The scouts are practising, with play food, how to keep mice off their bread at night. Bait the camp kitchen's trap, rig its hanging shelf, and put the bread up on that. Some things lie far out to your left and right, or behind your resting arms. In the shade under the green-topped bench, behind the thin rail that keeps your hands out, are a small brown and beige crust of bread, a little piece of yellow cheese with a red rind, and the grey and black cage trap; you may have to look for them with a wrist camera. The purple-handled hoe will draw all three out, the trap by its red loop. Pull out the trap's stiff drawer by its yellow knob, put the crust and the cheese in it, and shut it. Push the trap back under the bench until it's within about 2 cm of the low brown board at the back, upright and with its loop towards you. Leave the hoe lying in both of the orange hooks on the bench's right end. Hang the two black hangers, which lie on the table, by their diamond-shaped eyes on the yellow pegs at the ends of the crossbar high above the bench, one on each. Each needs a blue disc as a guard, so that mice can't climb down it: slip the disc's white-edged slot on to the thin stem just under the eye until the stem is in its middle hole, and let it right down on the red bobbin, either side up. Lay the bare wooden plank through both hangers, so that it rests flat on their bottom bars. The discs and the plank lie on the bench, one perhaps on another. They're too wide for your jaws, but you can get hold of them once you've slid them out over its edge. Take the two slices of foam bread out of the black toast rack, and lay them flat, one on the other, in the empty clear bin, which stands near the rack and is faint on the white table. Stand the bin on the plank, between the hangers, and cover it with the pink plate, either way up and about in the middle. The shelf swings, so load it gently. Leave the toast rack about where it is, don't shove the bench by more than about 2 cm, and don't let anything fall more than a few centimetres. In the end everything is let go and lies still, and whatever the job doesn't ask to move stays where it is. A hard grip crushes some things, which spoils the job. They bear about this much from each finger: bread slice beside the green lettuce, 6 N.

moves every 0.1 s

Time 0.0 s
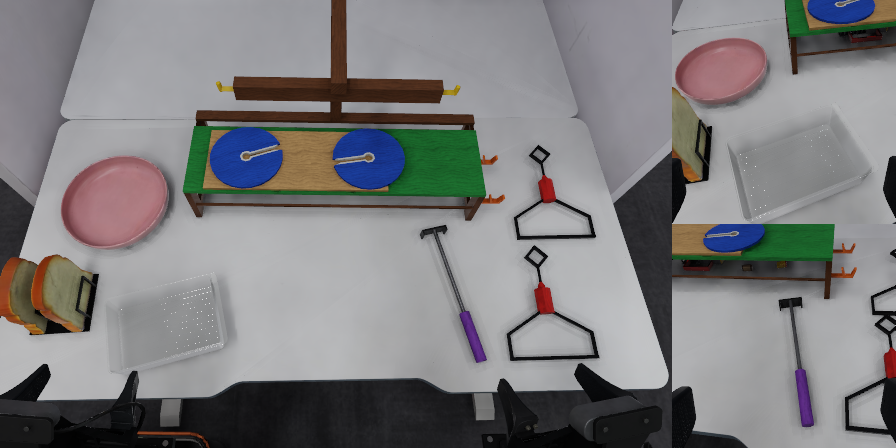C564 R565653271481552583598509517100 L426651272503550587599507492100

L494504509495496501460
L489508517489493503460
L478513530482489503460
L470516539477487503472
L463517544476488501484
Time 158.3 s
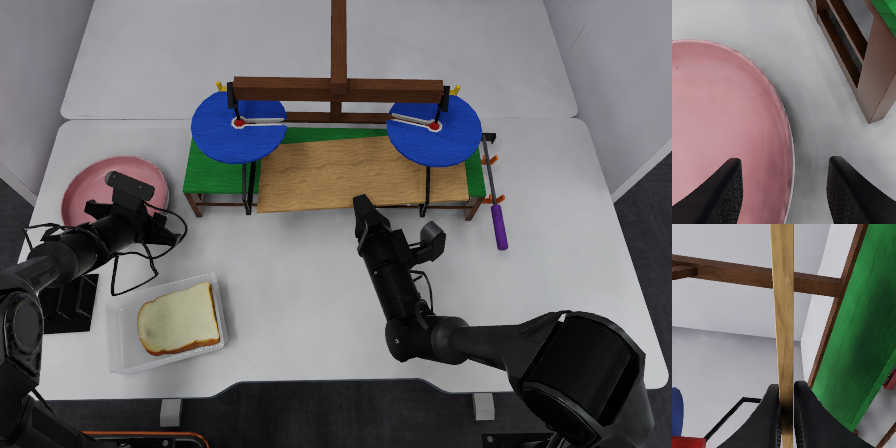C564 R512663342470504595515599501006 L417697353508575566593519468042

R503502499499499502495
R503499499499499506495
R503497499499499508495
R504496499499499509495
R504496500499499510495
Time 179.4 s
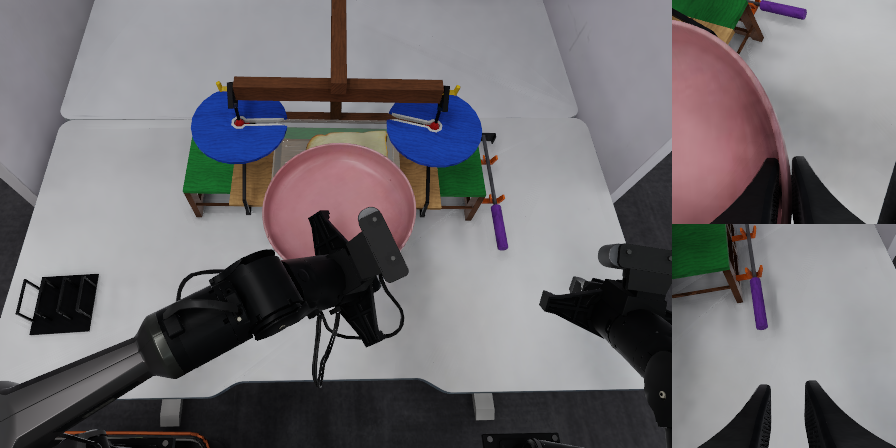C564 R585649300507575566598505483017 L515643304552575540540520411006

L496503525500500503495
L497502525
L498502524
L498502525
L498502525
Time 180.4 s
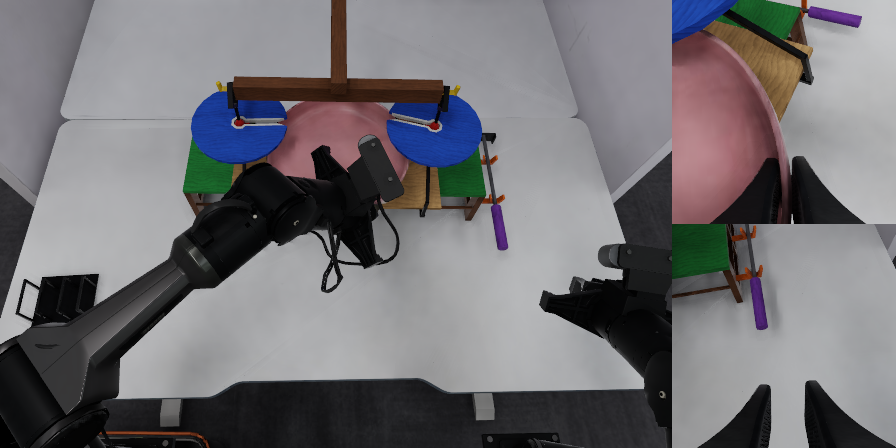C564 R585649300507575566598505483017 L515643327551576541540521411006

L497502520
L498504514
L498505509
L499508503
L499509500
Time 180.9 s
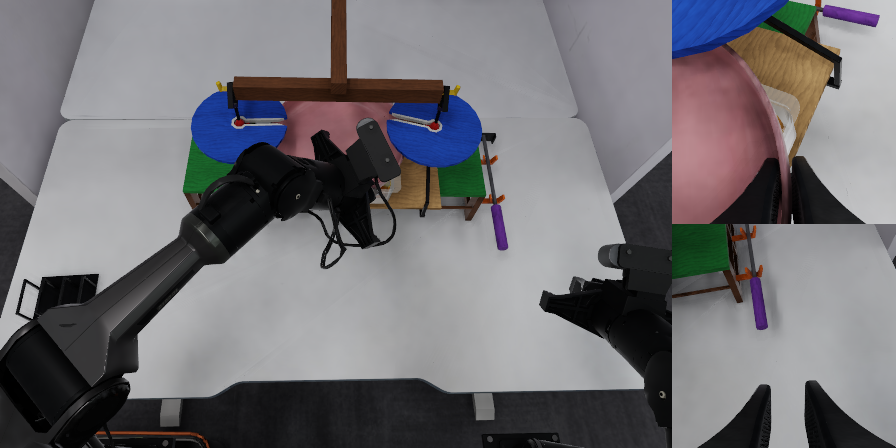C564 R585649300507575566598505483017 L515645333550576540540521411006

L500507498
L500505498
L500504498
L500503498
L500503498
L500503498
L500503498
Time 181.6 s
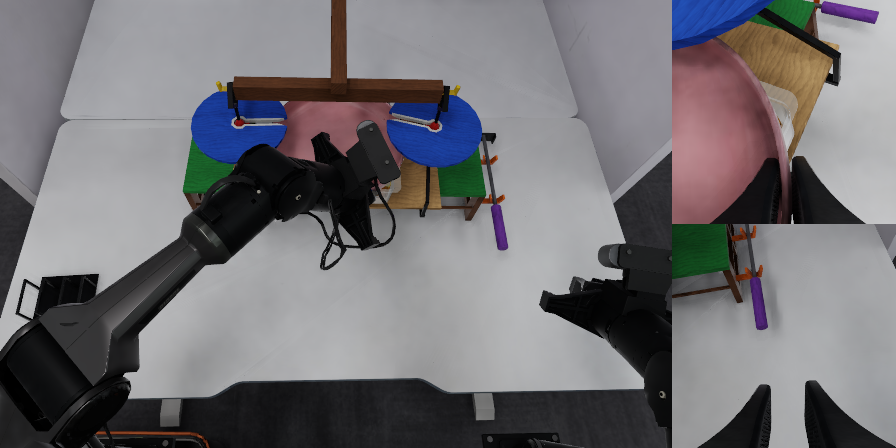C564 R585649300507575566598505483017 L515646333550577540540521410006

L500502498
hold
hold
hold
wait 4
L499501499500500500521
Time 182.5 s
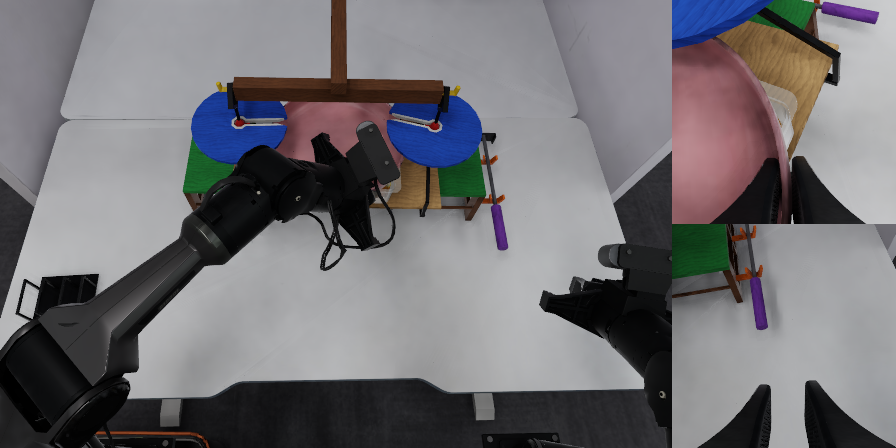C564 R585649300507575566598505483017 L515646333550576540540521411009

L499501500500500500521
L500500500500500500515
L501498501
L501498501
L500498501
L500498501
L501498501
L501498501
L498490498
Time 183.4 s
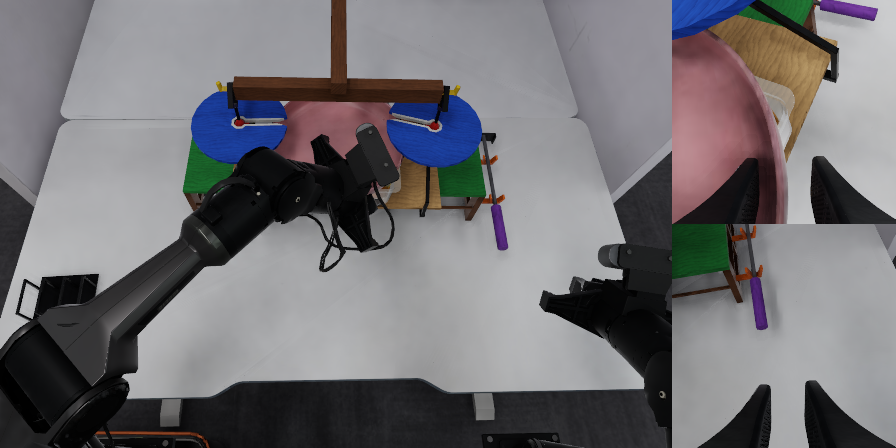C564 R585649300507575566598505483017 L515647333550577540539521410026

L496482496
L493476494
L491473492
L490475489
L490479486
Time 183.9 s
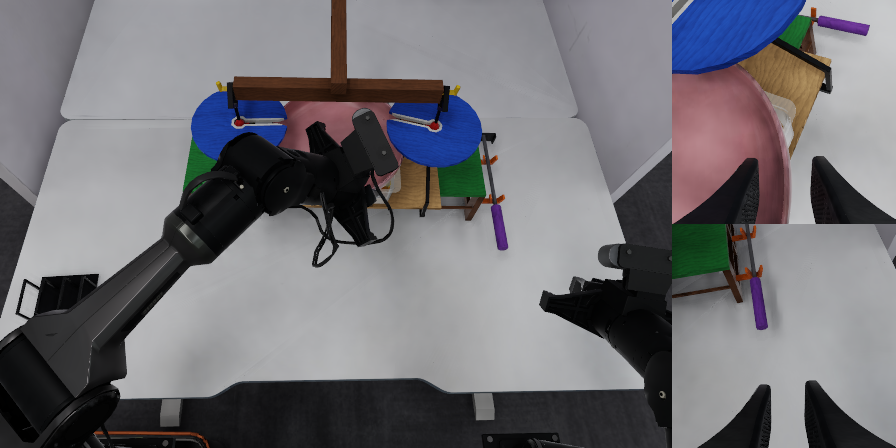C564 R585649300507575566598505483017 L513637330552575540539521410026

L483485480498496501500
L476489476498493500500
L457497475495486499500
L441504477494481498500
L428510480493476496500
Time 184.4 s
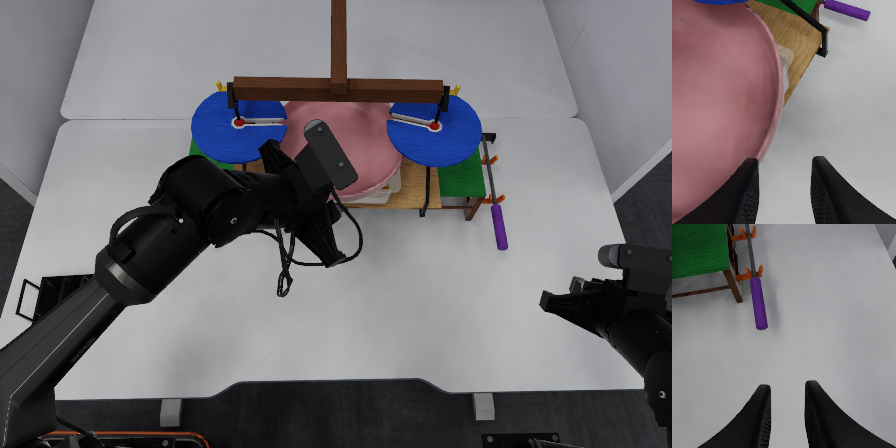C564 R585649300507575566598505483017 L498633321547576544552516416026

L422512483494474495500
L421514483495473495500
L421515481496472495500
L421516480497471495500
L421517480498471495500
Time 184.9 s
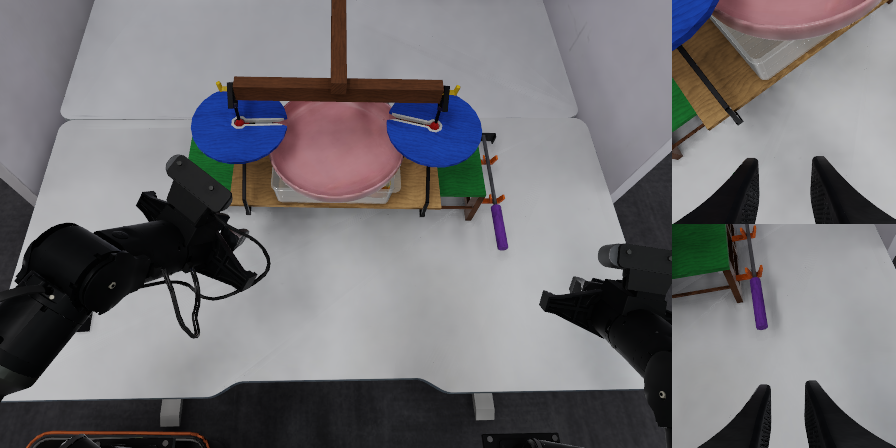C564 R585649300507575566598505483017 L466637313534576555581506441026

L421517479499470495500
L421518478500469496500
L422519476500467497500
L422519475501465498500
L429518476501467499500
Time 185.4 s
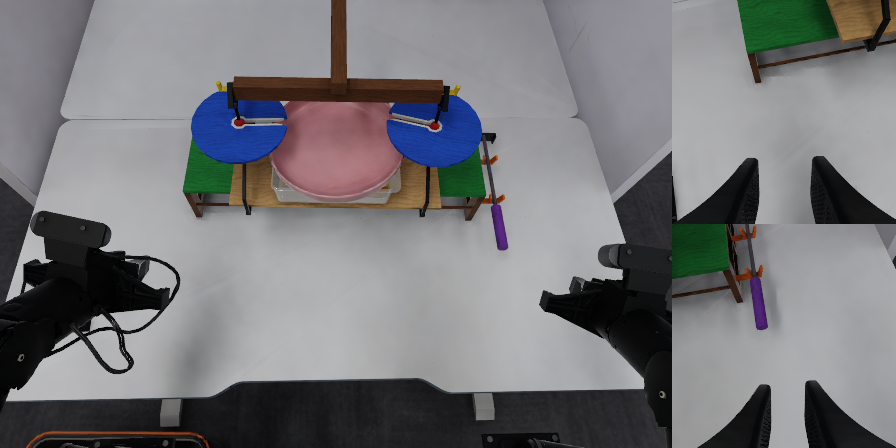C564 R585649300507575566598505483017 L433643305511574567599501483026

L435517477501469500500
L452514482500476500500
L466511486500483500500
L481507492500491500500
L491505497500496500500
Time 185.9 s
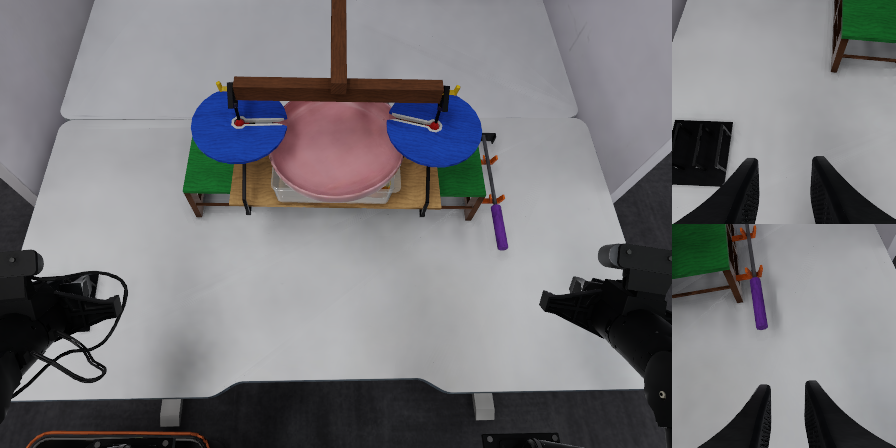C564 R585649300507575566598505483017 L417645299492572569599500511026

L497504499
L499504500
L499504500
L499504500
L499503500
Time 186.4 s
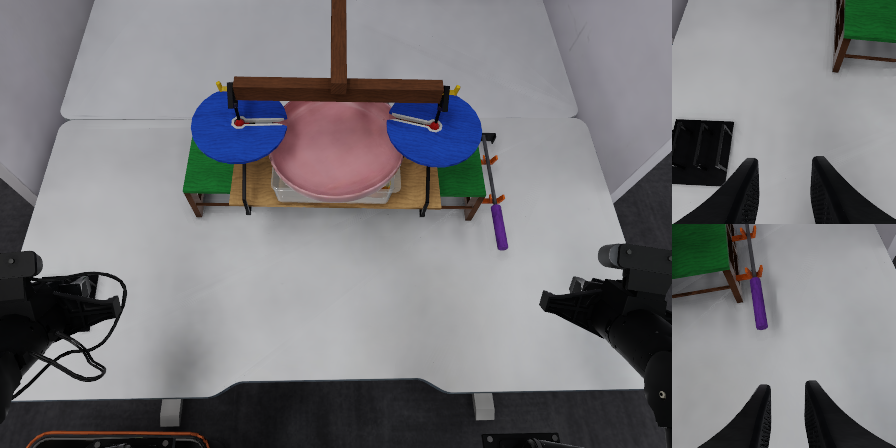C564 R585649300507575566598505483017 L416646299492572569599500511026

L500502500
hold
hold
hold
hold
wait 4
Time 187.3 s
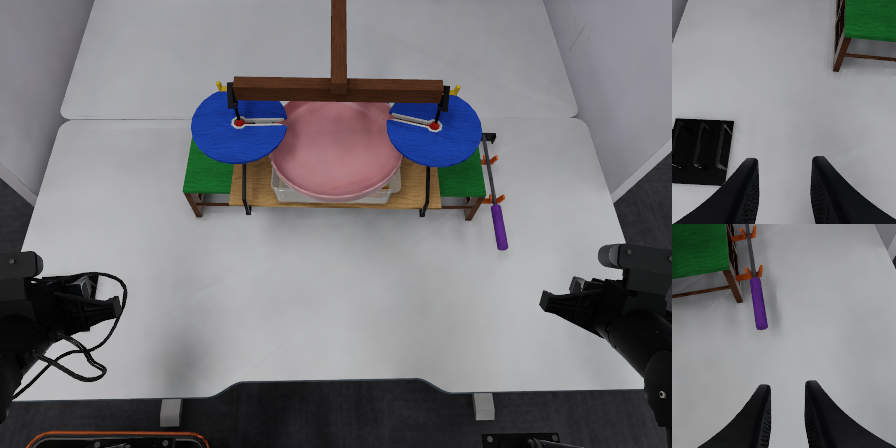C564 R585649300507575566598505483017 L416646299492572569599500512026

hold
hold
hold
hold
hold
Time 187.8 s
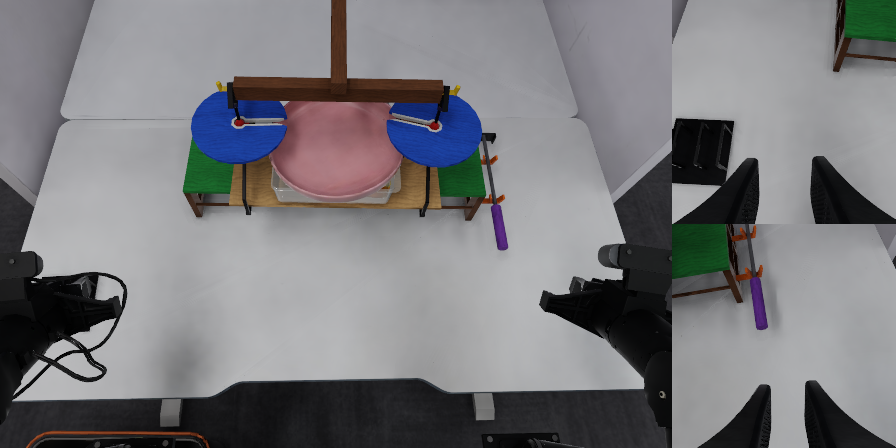C564 R585649300507575566598505483017 L416646299492572569599500512026

done
